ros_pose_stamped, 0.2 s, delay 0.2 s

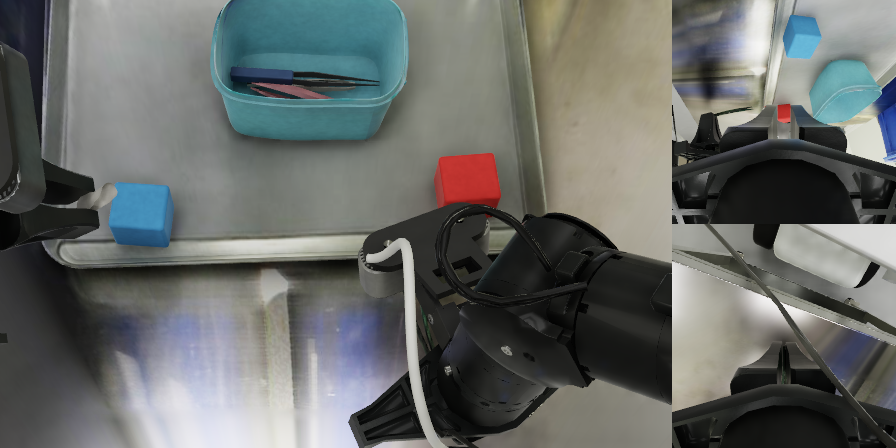R 155 -101 28, -1 5 -100, -36 93 4, 3. L 253 137 143, 24 -61 -75, 97 18 17, 11. Camera -4 2 713, 39 -3 -92, -3 -100 3
right_pose: {position: {x: 0.1551, y: -0.1015, z: 0.0284}, orientation: {x: -0.184, y: 0.983, z: 0.023, w: 0.001}}
right_gripper: {position: 0.0032}
left_pose: {position: {x: 0.2534, y: 0.1368, z: 0.1433}, orientation: {x: 0.622, y: 0.699, z: -0.159, w: 0.314}}
left_gripper: {position: 0.0111}

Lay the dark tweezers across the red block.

right_pose: {position: {x: 0.1802, y: -0.0714, z: 0.0797}, orientation: {x: -0.142, y: 0.973, z: 0.184, w: -0.013}}
right_gripper: {position: 0.0000}
left_pose: {position: {x: 0.2534, y: 0.1368, z: 0.1433}, orientation: {x: 0.623, y: 0.699, z: -0.158, w: 0.315}}
left_gripper: {position: 0.0044}
